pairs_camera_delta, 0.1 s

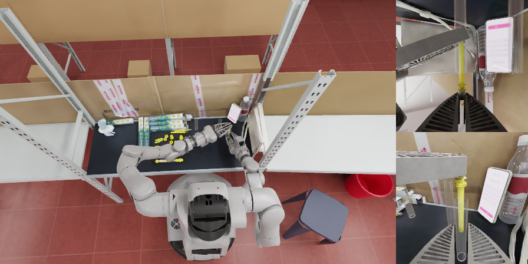R 200 13 1536, -28 -57 78, 95 -27 15, 20. L 191 -39 1439, 88 -39 25, -47 -79 39, 8. Camera 1453, 0 -46 -89

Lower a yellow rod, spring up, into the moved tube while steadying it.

R: position x=+0 y=+0 z=+0 grip=-5 | L: position x=+1 y=+4 z=+6 rotation rx=-0.2 ry=-0.1 rz=+0.1 grip=-6
